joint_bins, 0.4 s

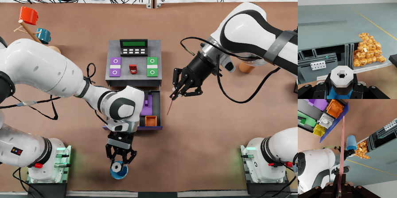R joints 9 -27 34 -138 68 101 67, 158 -62 385, -49 59 -64, -77 -64 0, 7. L joints -22 20 -50 -141 -35 112 146, -74 167 146, -83 26 -49, 28 96 2, 40. Camera -99 22 1033, 36 1 -93, 0 -100 -1

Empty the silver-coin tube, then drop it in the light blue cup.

128 128 128 128 128 128 128 0 125 136 129 128 134 133 127 1
